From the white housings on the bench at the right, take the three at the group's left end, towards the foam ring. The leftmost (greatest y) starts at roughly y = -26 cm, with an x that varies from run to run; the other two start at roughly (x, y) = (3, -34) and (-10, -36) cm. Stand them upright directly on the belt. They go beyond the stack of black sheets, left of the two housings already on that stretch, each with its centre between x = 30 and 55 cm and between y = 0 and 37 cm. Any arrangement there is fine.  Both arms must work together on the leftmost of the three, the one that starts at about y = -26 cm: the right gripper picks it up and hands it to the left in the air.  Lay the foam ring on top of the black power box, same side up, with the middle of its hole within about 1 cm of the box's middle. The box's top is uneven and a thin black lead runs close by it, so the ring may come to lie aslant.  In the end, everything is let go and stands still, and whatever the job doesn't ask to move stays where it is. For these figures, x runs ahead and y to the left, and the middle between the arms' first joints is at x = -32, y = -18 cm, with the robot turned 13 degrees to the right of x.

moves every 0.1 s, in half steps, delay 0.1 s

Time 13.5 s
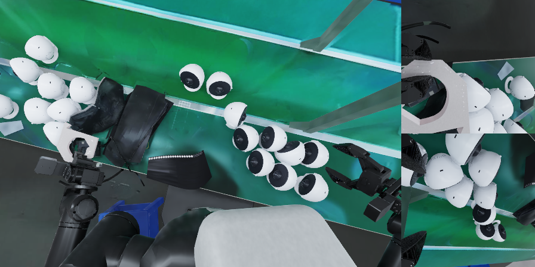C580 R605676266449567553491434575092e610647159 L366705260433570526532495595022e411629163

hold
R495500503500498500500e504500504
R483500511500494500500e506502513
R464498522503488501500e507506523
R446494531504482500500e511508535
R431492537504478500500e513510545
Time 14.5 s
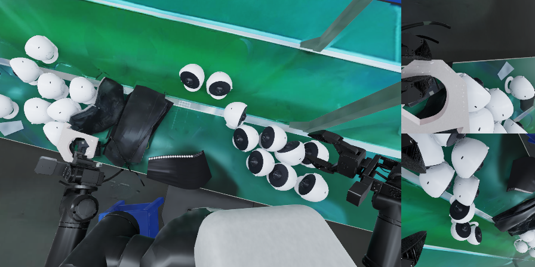C580 R584675276437566542473431567092e614649172 L366705260433570526532495595022e411629163

R394490524508458489500e521494579
R397496513507458487500e522488581
R404500505505456484500e522482581
R415508495504456480500e522476581
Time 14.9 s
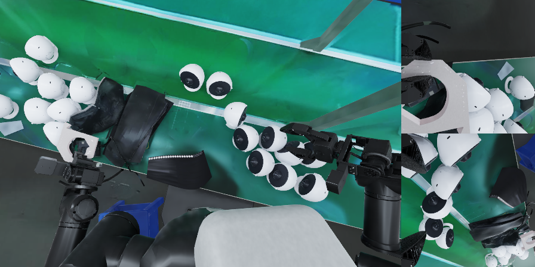C580 R563674279432569525450432553092e618648187 L366705260433570526532495595022e411629163

R431514487504458478500e523468578
R447522479503460474500e523462569
R462528474500462473500e522458567
R479532470499464471500e521456561
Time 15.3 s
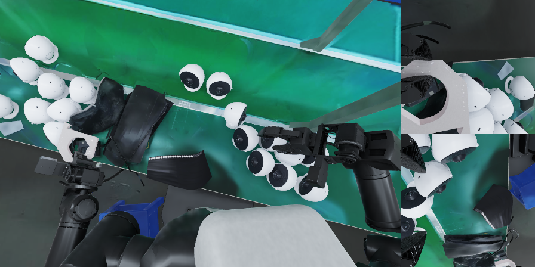C580 R550678276439579508427441534092e623641201 L366705260433570526532495595022e411629163

R498538470500468469500e520452553
R514538470500472469500e521450546
R528536471498474470500e519452538
R536534473497478472500e516452532
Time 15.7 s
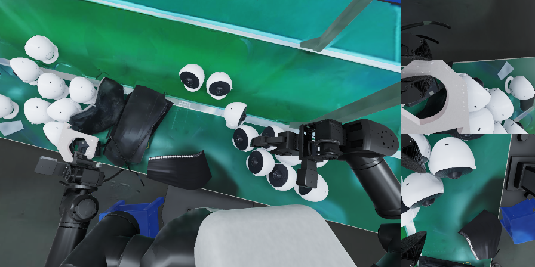C580 R551687268459591494410460515092e627631212 L366705260433570526532495595022e411629163

R544534476497482472500e515454526
R549530478496484475500e514458520
R548524480496486479500e513462516
R546518484497490481500e510468511
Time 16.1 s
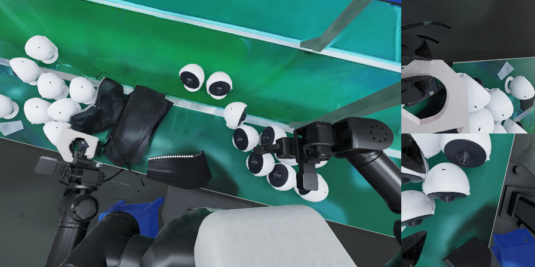C580 R560693263476596488403476505092e630624216 L366705260433570526532495595022e411629163

R538514488499494485500e508474507
R528510493499496489500e507480505
R516504496499498494500e503488505
R507500501e502494504
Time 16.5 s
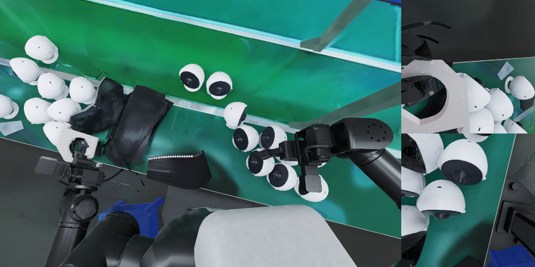C580 R565695261483598486401483503092e631620217 L366705260433570526532495595022e411629163

hold
hold
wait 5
R499508498 L500506500
R497516499 L500512500
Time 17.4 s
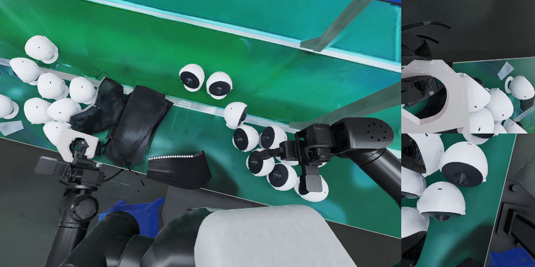C580 R566695261484598486401484502092e631619218 L366705260433570526532495595022e411630163

R496524497496498502500 L498520501
R496528496495496503500 L499522503
R496530497494496501500 L497522504
R495528498494498501500 L498522505
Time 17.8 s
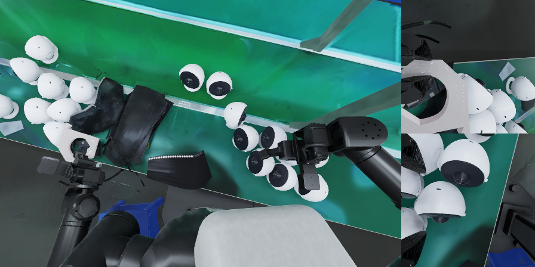C580 R566699262484597484401484501092e630621219 L365708260433570526532495595022e411631164

R495528498 L497522504
R496530496496498502500 L498522505
R494530492 L499524503
R494528492 L502524504
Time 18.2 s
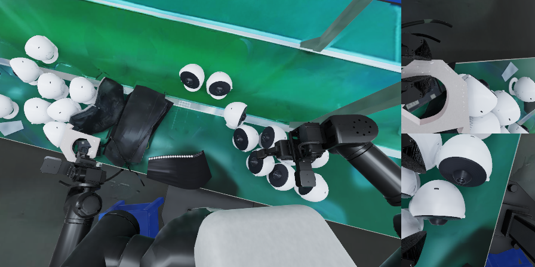C580 R565705262483597482401483501092e628623221 L364712261433570526532495595022e412633165

R493528490 L503524501
R493528490 L503522501e496504509
R493528490 L502520499e495502507
R493528490 L501516502
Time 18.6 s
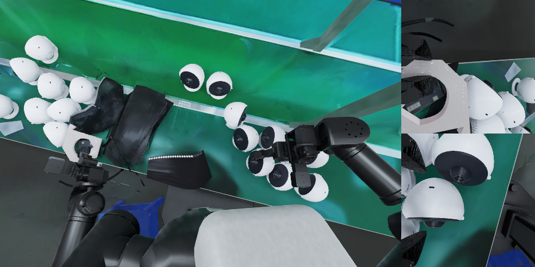C580 R564710261483597481401483501092e627626221 L364716261433570526531495595022e412635166

R493524490 L501512502
R494520492 L502506504
R495514494 L502504504500500500519
R497510495 L502502504500500500519
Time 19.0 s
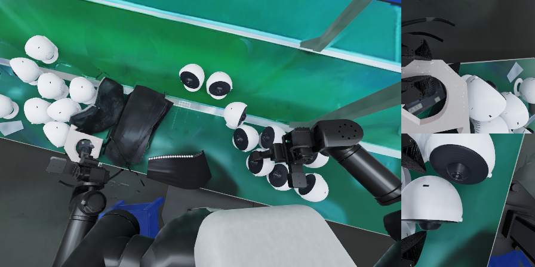C580 R563714260483597481401483501092e626627221 L364718261433570526532495595023e412635167

R498506496 L501502502500500500515
R498504496 L500502500500500500506
R496504496500500500484 L502502499
R496504496500500500484 L503502501
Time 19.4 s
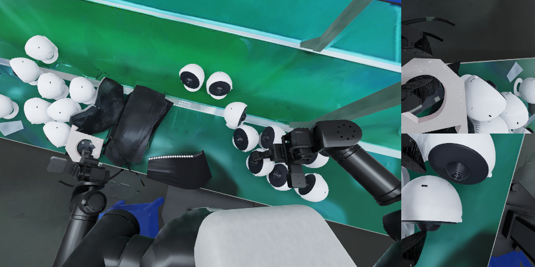C580 R563715260483597481401483501091e625628220 L364718261433570526531495595039e412635167

R496502497500498500486
R496500497498498501492
R496500496498498501492
R496500497500500500492
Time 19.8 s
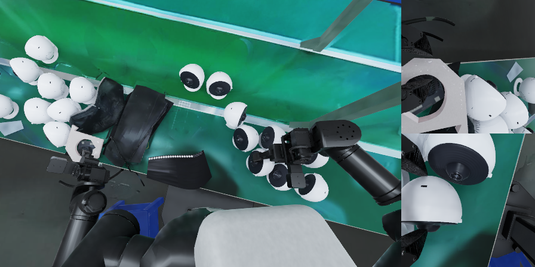C580 R563715260484597481401483501084e625628220 L364718261433570526532495595039e412635167

R495494494501500502481 L504488498
R492486493 L505474497
R489474492 L514452502
R487464493 L522440504
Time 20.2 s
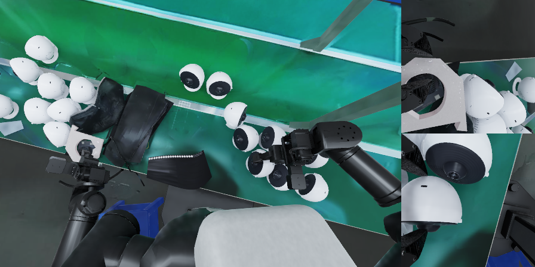C580 R563714258483597481401483501084e626627220 L366715261433570526531495595039e411634166

R487456496 L537438524501512502540
R487452496 L546440539501520502540
R485452496500504500490 L553444547502530504540
R484452499498508501490 L555446551503538505527
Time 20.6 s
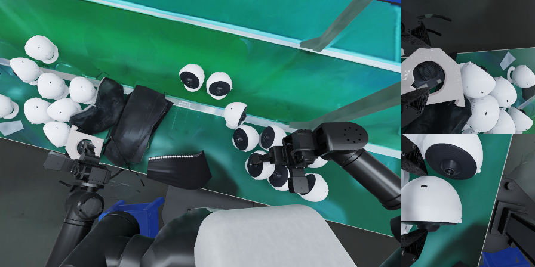C580 R561706256483597480401483502084e628625219 L373703266435569532540495592072e408629165

R483450502496514502490 L555450547501542506516
R482450504496520500490 L555448547500542504508
R480452510496520500490 L556448546500542504500
R477452512496520502490 L557448547503542505500
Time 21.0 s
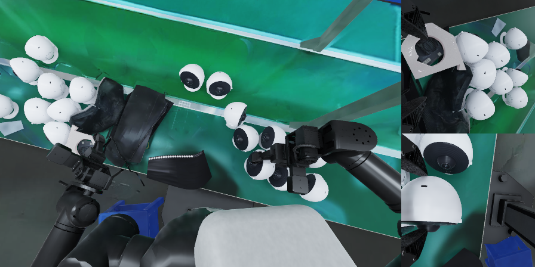C580 R557696256481596479402484514084e630622218 L385693276445567550564495576093e403620165

R476450519496520502490 L560450544501540506500
R474450520496520502490 L560450544501540506500
R472450525496520502490e499476521 L563448545503542505500
R470450526496520502490e499474525 L561448541503542505500
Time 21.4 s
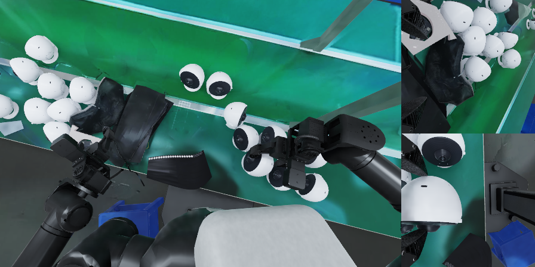C580 R553687259477595478406484530084e630620220 L397683285460564565584497555093e397610167

R470450530496520500490 L561448537501542506500
R470452529494518501490 L561448537502540508500
R467450532496518502490 L563446536502540508500
R469450536496520502490 L566448534503542505500
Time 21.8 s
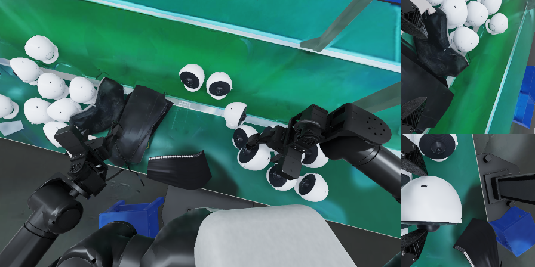C580 R547678265473594477412486545084e629616224 L410673293478562575596499529093e393602171

R467448537496520502490e490470534 L565446532503542505500
R467450537496520502490e488466535 L565448528501540506500
R470450539497520499490 L567444527504542507500
R468452538496520500490 L569444526504542507500
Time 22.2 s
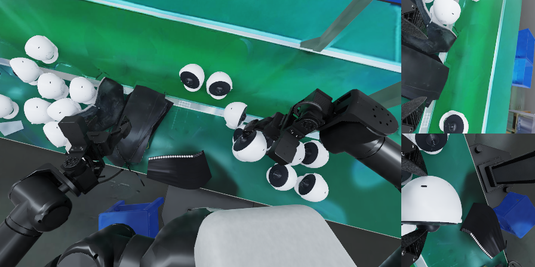C580 R540668272469593478421488560084e626612231 L426662299502561579600502496093e389595176

R466450539496520502490 L567446522504540507500
R466448539496520502490 L570446523504540507500
R466448539496520502490e479462538 L570446519503540505500
R467448541496520502490e478456536 L572444518504542507500
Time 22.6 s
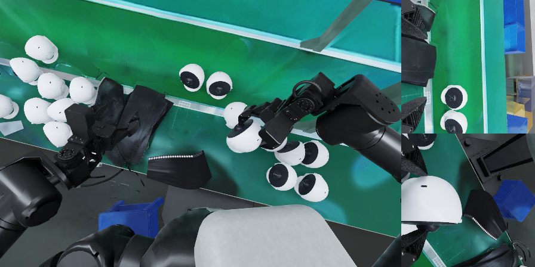C580 R535660279466591479430490571084e622609237 L438653303520560577596505471093e386592182

R470450542496520500490 L569446517504540507500
R467452541496520500490 L571446516504540507500
R464450540496520500490 L571444516504540504500
R464446540496520502490 L571444516504542504500
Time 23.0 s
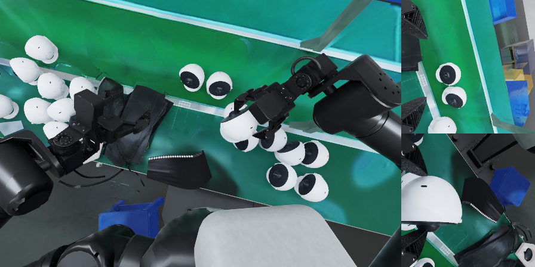C580 R529651287463591480442494581084e617602244 L453644305539561569583509445093e382590192

R464446540496520502490e468458529 L572446513503542505500
R467448541496522502490e468454529 L572444513505540506500
R468450543496522500490 L572442511505540506500
R467450541496520500490 L572444509504540504500
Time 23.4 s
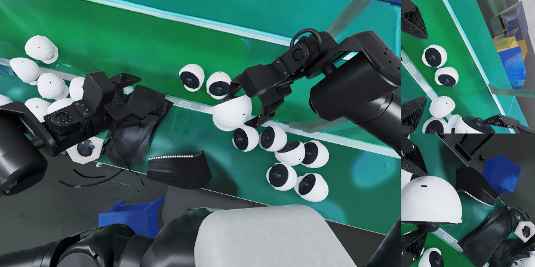C580 R522642294459590483456497590084e610595250 L468634307556561556563512423093e380590208

R464448540496520502490 L574444510504540504500
R464446540496520502490 L574446510503540505500
R464448540495520503490 L576444509503540505500
R464446540495520503490 L575444507504540503500
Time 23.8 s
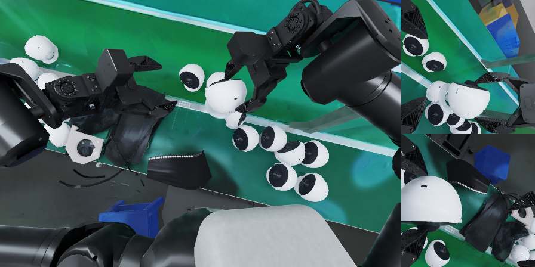C580 R516633302457589485470501595084e602590255 L482624308567563539538516409093e381590227

R470452538496522502490e458454514 L567450505504542503500
R471456532496522500490e461454511 L558458505502540504500
R483468524497518499490 L545468505502532504500
R485478514498512501490 L533478504503526501500
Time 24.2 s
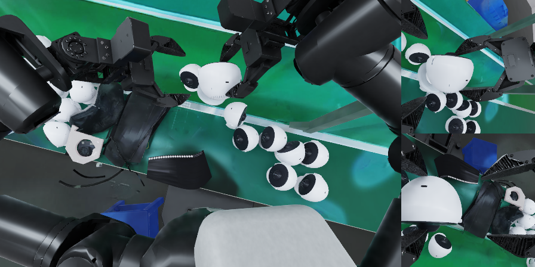C580 R510625309454588488485505599084e594583258 L494615309574565520510518402093e386589244

R491486509498506501490 L516490501500512500500
R493490504 L506500499
R497494499
hold
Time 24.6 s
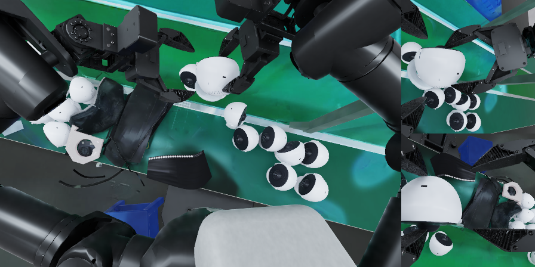C580 R509623311454588489489506599084e591581259 L497613309575565514503518402093e389588249

R497496499
R497496499
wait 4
R485484496499498503490
R475474495
R463464494
R458460492
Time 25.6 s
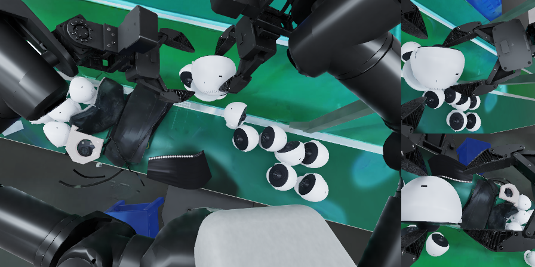C580 R506619310453588488488507599084e588579260 L497613309575565514503518402093e389588249

R462466492
R471472496
R484482499e485472496
R488488499e491474496
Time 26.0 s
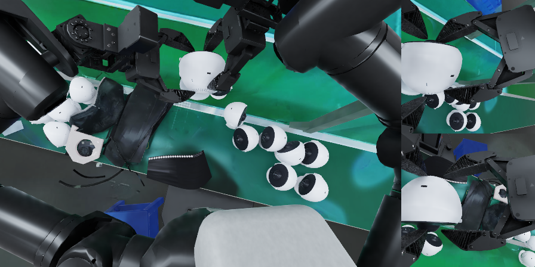C580 R499613308453587488488507599084e583575260 L497613309575565514503518402093e389588249

R497494504
R497498504
hold
hold
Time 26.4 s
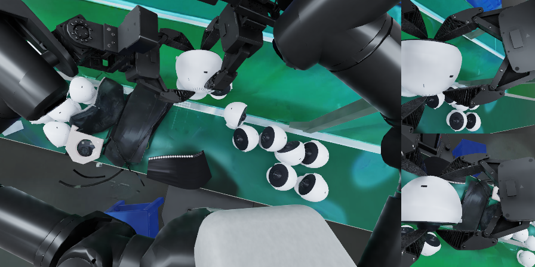C580 R497612308453587488488507599084e582572260 L497613309575565514503518402093e389588249

hold
hold
L500500500500500500472
L500500500500500500472
L500500500500500500477
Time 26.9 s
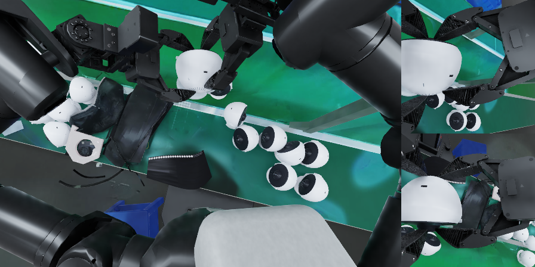C580 R498612308453588488488507599084e582572260 L497613309575565514503518402089e389588249

L498498501500500500478
L500498500500500500478
L500500500500500500478
R499500498498500501514 L500500500
R499500498498500501509
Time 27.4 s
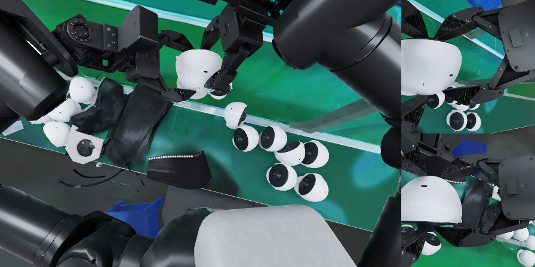C580 R498612308453588489488507599084e582572260 L497613309575565514503518402088e389588249

R500500500498500501508 L498498501
hold
R504496500 L496494500
R506492499 L493490499
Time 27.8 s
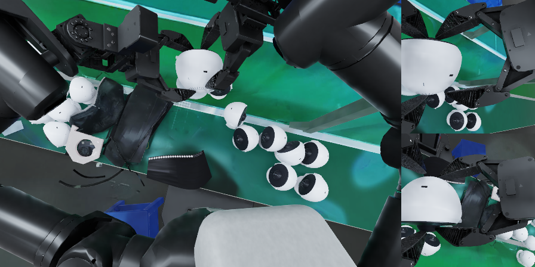C580 R497612308453587488488507599092e582571259 L497613309575565513502518402088e388588248

R523462506e505464488 L464468496
R538434513e506448481 L440446492
R542434517 L443444497
R530452512 L456456497
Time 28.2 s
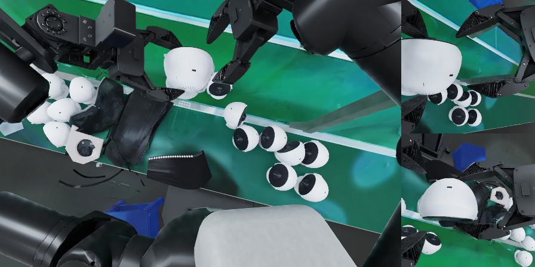C580 R503601309452587487487507599092e582566257 L489606307575565513502517402088e387588244

R517478507 L477476498
R507494505 L490488503
R504504503 L500496500
R504504503 L500496500
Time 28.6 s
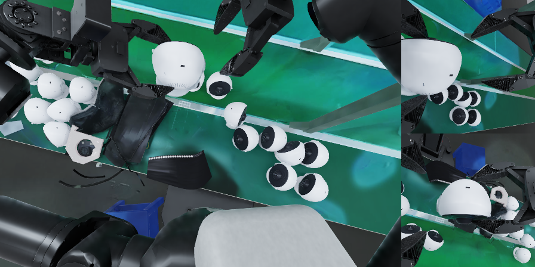C580 R504598310452587488488507599092e582563256 L486603307575565514503518402088e386587242

R504504503 L500496500
R503502501 L500496500
R503502501
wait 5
L498500501e499500498
L496502506e498500496
L494504514502496499490e498502496
L491508522502492499490e496502493
